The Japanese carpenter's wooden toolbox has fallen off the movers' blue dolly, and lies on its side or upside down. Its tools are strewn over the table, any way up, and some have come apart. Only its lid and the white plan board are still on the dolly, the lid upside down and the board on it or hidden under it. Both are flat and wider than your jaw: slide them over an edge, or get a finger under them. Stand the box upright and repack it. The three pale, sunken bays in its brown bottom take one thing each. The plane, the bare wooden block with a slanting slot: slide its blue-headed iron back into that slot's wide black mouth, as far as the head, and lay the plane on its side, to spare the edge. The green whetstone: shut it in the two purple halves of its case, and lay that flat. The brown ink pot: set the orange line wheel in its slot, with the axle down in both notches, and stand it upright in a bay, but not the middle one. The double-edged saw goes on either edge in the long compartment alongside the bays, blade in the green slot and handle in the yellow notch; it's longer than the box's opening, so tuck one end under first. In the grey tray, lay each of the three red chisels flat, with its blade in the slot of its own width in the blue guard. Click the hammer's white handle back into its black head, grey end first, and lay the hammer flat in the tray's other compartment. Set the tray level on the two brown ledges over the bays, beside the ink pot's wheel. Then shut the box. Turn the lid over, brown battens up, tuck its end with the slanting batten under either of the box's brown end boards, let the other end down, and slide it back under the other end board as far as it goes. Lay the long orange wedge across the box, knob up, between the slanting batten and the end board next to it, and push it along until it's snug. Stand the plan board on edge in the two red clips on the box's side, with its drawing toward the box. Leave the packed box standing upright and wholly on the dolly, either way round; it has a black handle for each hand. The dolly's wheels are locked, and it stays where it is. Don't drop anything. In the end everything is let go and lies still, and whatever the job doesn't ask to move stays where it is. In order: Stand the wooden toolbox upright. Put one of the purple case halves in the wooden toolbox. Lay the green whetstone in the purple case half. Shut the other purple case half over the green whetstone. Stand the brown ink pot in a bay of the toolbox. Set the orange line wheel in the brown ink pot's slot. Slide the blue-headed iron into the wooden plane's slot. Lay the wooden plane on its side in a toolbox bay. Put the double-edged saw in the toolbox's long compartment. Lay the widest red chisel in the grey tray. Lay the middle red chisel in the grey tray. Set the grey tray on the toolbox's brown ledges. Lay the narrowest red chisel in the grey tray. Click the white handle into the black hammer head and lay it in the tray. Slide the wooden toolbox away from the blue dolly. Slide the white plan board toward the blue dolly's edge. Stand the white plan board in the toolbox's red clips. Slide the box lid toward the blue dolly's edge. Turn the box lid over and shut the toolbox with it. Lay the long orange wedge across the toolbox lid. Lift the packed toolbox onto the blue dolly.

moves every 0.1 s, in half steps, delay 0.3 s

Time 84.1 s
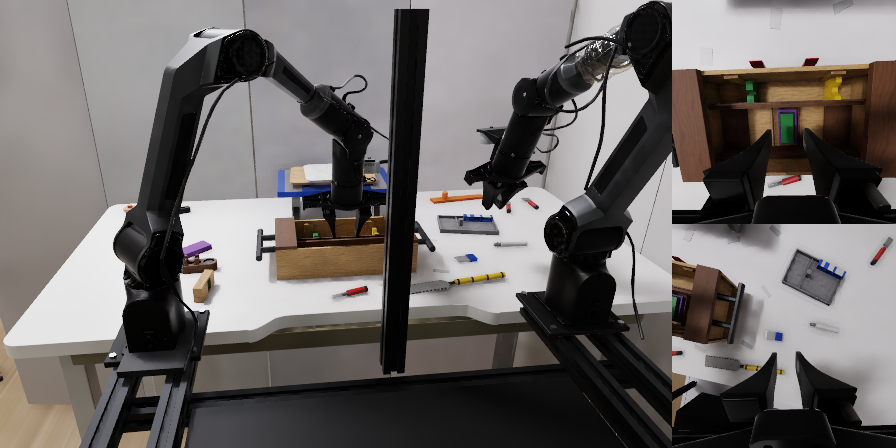C524 R570591472487594531593501537022 L499605472497597524600501509045

L433472509495520503500
L429470509493520504500
L423466510493524504500
L442476508495516503500
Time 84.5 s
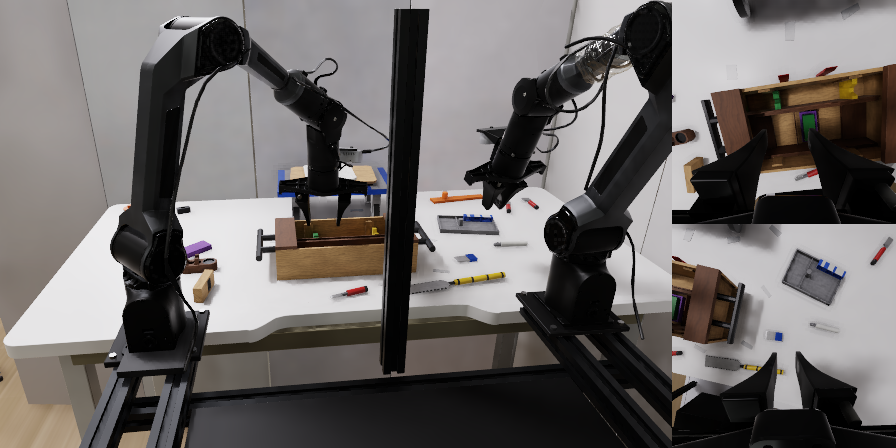C524 R570591472487594531593501537022 L488600474498598522600502499051

L442478508495518503500
L434476510493520504500
L421472511493524504500
L441480509495518503500
